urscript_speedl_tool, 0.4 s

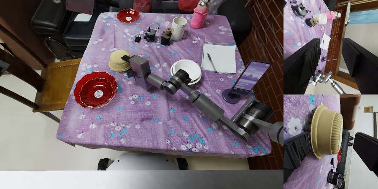R -77 547 469, -63 34 70, -22 -94 26, 72. L -91 263 536, 83 43 34, 41 -90 14, 37. Base. Head 0 62. Camera 602, 0 88 47, 100 1 0

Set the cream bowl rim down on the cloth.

speedl(in_tool([-0.002, 0.149, -0.127, 0.02, -0.01, -0.01]), a=5) # right
rq_move(0) # right
speedl(in_tool([0.000, 0.000, 0.000, 0.00, 0.00, 0.00]), a=5) # left
rq_move(126) # left
set_base([0.000, 0.000, 0.000])
set_head([0.00, 0.00])
